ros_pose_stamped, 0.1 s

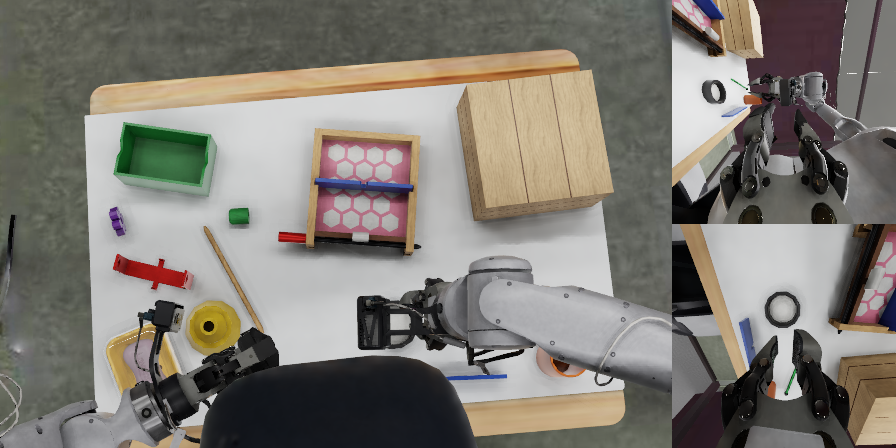R 256 -128 108, 2 32 -95, 100 -6 1, 19. L 225 77 219, 42 -91 0, 0 0 100, 25. Camera 186 -9 1345, 17 -1 -99, -8 -100 0
right_pose: {position: {x: 0.2561, y: -0.1277, z: 0.1080}, orientation: {x: -0.717, y: -0.678, z: -0.120, w: 0.109}}
right_gripper: {position: 0.0193}
left_pose: {position: {x: 0.2253, y: 0.0768, z: 0.2185}, orientation: {x: 0.691, y: 0.151, z: 0.153, w: 0.690}}
left_gripper: {position: 0.0246}

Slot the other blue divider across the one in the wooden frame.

right_pose: {position: {x: 0.2366, y: -0.1339, z: 0.0999}, orientation: {x: -0.719, y: -0.678, z: -0.112, w: 0.106}}
right_gripper: {position: 0.0195}
left_pose: {position: {x: 0.2253, y: 0.0769, z: 0.2184}, orientation: {x: 0.690, y: 0.151, z: 0.153, w: 0.691}}
left_gripper: {position: 0.0245}
